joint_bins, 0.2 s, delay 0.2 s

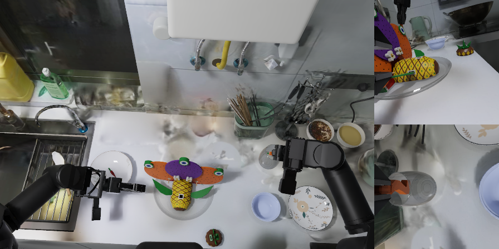R joints -68 -67 59 -90 43 -60 62, 492 -368 182, 38 -2 -93, 11 99 2, 12. L joints -53 65 -74 -93 -65 -49 29, 358 137 97, 3 -95 -33, 18 33 -93, 32. Camera 52 -26 1252, 45 0 -89, 5 -100 2

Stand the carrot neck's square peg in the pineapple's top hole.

120 125 128 125 100 128 146 0 134 140 130 115 119 145 142 80
